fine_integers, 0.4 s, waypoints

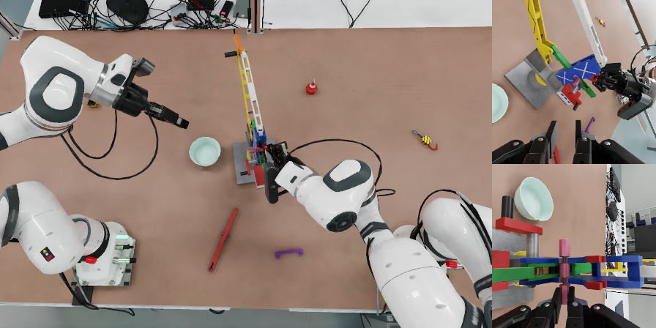R 269 -42 224, 76 42 -50, 51 10 85, 13. L 274 206 372, -8 -73 -68, -49 -57 66, 24. Camera -124 9 1060, 38 3 -93, 2 -100 -3
26866,-4207,22381,13779,19628,12466,1263,27354,20600,37204,22387,-6309,1604,2445

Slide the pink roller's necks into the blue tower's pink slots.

27466,-4198,22381,13784,19648,12702,0,27366,20615,37211,22437,-6264,1565,2466
